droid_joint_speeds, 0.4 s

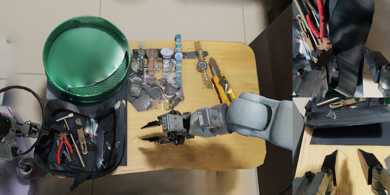R joints -147 -25 68 116 44 8 -26, 256 -78 59, -7 76 -65, 100 8 -1, 30. L joints 117 27 -36 -119 51 -24 1, 258 202 31, -3 -49 -87, 9 87 -49, 42. Camera 153 1 914, 24 -10 -97, -1 -100 9

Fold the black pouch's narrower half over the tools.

[-0.10, -0.15, 0.03, -0.01, 0.03, -0.02, 0.15, 0.70, 0.00, 0.00, 0.00, 0.00, 0.00, 0.00, 0.00, 1.00]
